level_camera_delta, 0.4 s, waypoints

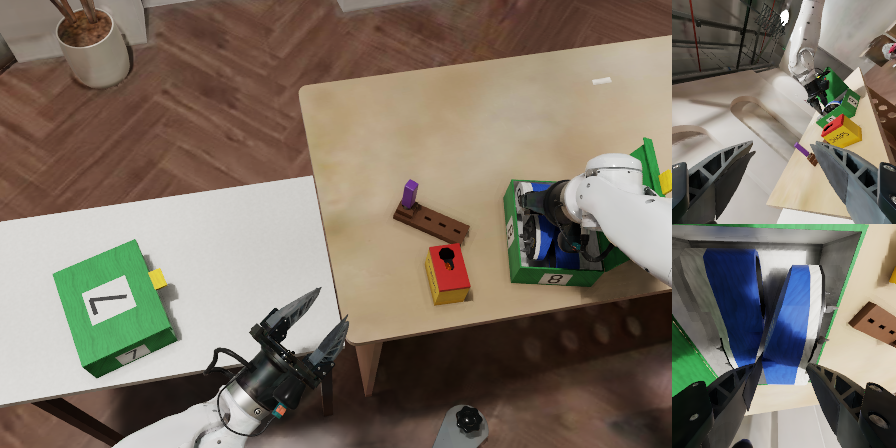R 375 975 568, -4 90 44, -100 -6 5, 50. L -8 882 344, 69 -21 69, 55 77 -32, 71. Camera 1051, 0 88 48, 100 0 0

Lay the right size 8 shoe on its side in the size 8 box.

R502514500500500499459 L500500499500500501501
